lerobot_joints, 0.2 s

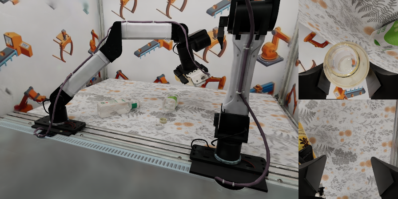R joints 1 85 97 -55 -1 0, 382 -299 297, 72 2 -69, 3 -100 0, 94. L joints -59 139 139 -65 -19 90, 369 -126 145, 46 -18 -87, -50 75 -43, 61. Camera -505 -263 358, 88 34 -34, 36 -93 0
{"right_j1.pos": 0.9, "right_j2.pos": 85.2, "right_j3.pos": 96.6, "right_j4.pos": -54.8, "right_j5.pos": -1.4, "right_j6.pos": 0.1, "right_grip.pos": 98, "left_j1.pos": -58.5, "left_j2.pos": 139.4, "left_j3.pos": 139.3, "left_j4.pos": -65.0, "left_j5.pos": -18.6, "left_j6.pos": 89.9, "left_grip.pos": 64}

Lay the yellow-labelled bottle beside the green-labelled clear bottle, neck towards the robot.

{"right_j1.pos": 0.8, "right_j2.pos": 84.8, "right_j3.pos": 97.3, "right_j4.pos": -55.2, "right_j5.pos": -0.9, "right_j6.pos": 0.4, "right_grip.pos": 97, "left_j1.pos": -64.5, "left_j2.pos": 147.9, "left_j3.pos": 144.8, "left_j4.pos": -72.6, "left_j5.pos": -22.9, "left_j6.pos": 105.7, "left_grip.pos": 60}
